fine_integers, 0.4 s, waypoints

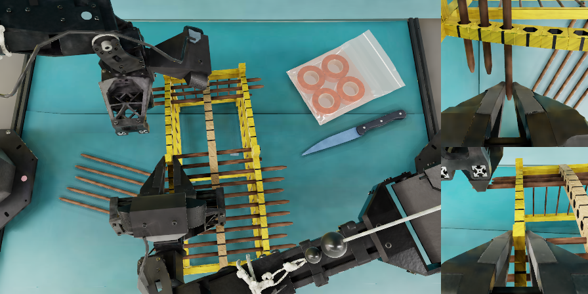R -4 85 190, 95 10 -31, 10 -99 -3, 9. L 104 142 163, 0 2 -100, -99 -11 0, 4. Camera -135 6 694, 29 1 -96, 0 -100 -1
-407,8501,19007,-24731,-920,-17922,917,10438,14203,16324,-23271,20931,155,417

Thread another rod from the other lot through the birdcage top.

-404,8456,17763,-24993,-1189,-17956,0,10718,11822,16204,-23260,20893,244,0
